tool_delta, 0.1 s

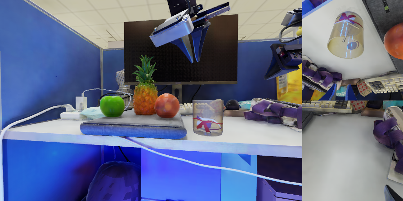R 307 -50 306, 1 43 90, 100 0 -1, 87. L 104 -96 336, 36 88 33, -78 8 62, 13. Camera 99, 0 2 100, 100 0 0

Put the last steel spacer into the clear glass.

R500500500500500500501 L504502505499503500501
